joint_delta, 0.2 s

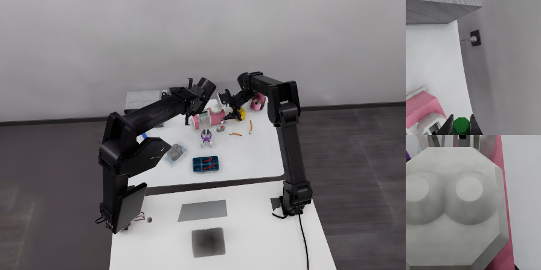R joints 9 147 111 -54 -44 -94, 449 -116 41, -13 70 -70, 98 19 1, 60. L joints -44 117 96 -44 -40 -119, 418 44 211, 66 22 -72, 75 -20 63, 12. Camera -115 12 931, 46 -3 -89, -10 -100 -2

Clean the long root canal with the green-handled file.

R500500499500500500459 L495513492514486480488
